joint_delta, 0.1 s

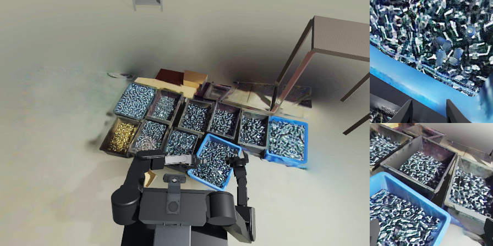R joints 9 28 -12 -104 -14 11 28, 423 -378 336, 93 -1 -36, 9 -96 27, 99. L joints 52 -3 -97 67 35 -10 -47, 406 -115 172, 26 -30 -92, -96 0 -27, 32. Camera -160 -41 1577, 55 1 -84, 4 -100 1

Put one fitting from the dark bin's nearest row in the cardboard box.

L470479569521575588422499
